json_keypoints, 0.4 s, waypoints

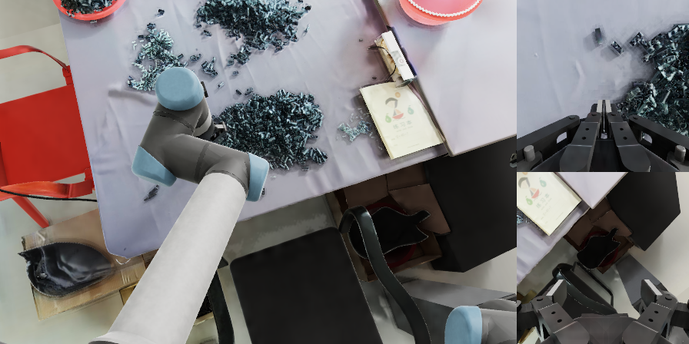R 320 -391 301, -3 -1 -100, -66 -75 2, 85. L 610 157 46, -1 0 -100, 7 -100 0, 1. Camera 316 99 834, 23 -6 -97, -26 -96 0
{"right": {"points": [323.3, -389.8, 421.4, 355.0, -351.7, 300.2, 285.3, -430.1, 302.8]}, "left": {"points": [611.1, 156.8, 165.8, 611.2, 146.7, 45.8, 609.7, 167.7, 45.9]}}

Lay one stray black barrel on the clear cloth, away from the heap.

{"right": {"points": [323.3, -389.8, 421.4, 354.9, -351.7, 300.1, 285.3, -430.1, 302.7]}, "left": {"points": [710.0, 171.0, 157.8, 715.9, 151.2, 37.7, 702.9, 191.3, 37.8]}}
